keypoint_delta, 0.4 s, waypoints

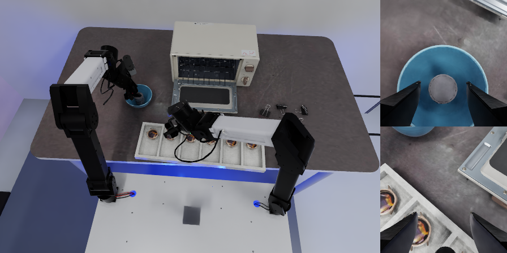R -36 773 458, -38 74 56, 83 -1 56, 58. L -212 764 602, 43 88 20, 41 1 -91, 50. Camera 857, 1 87 49, 100 -2 0

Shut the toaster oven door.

R645518518564484584599486503 L500500500
